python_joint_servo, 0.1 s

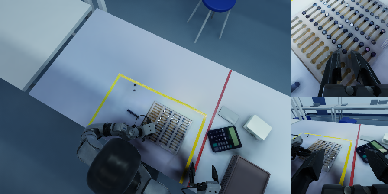R joints 15 -16 -71 -39 24 49 81, 168 -276 197, 88 40 -25, 39 -92 -7, 80. L joints -24 33 -45 -32 -53 60 32, 215 -17 17, 49 -50 -72, -72 -70 0, 20. Camera 104 -38 964, 26 15 -95, 50 -87 0
right.servo_j([0.261, -0.273, -1.243, -0.679, 0.422, 0.850, 1.407])
right.gripper.move(0.080)
left.servo_j([-0.424, 0.572, -0.790, -0.556, -0.931, 1.051, 0.567])
left.gripper.move(0.020)

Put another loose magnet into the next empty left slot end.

left.gripper.move(0.022)
